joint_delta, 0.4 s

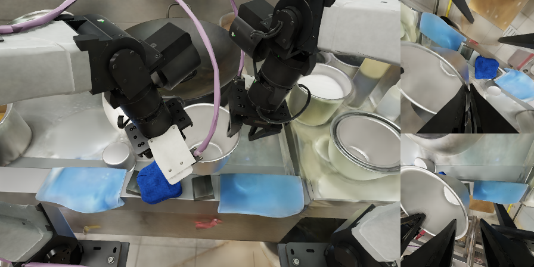R joints 36 83 69 -68 -12 36, 203 -73 294, -1 26 -97, 0 -97 -26, 40. L joints -46 76 60 -60 3 103, 176 60 279, 12 -21 -97, -49 84 -25, 6. Camera -92 4 667, 62 1 -79, 1 -100 0

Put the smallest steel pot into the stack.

R505512487532506509460 L500500500500500500494
